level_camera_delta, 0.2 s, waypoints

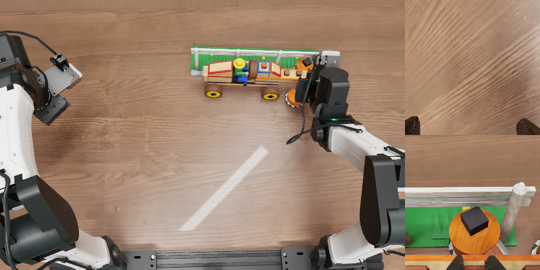R 286 794 450, 6 50 86, 100 -2 -6, 13. L -361 738 345, -14 93 33, 71 33 -62, 58. Camera 903, 0 94 33, 100 0 0

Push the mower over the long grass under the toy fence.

R532502496500503502487 L500501500500501500499
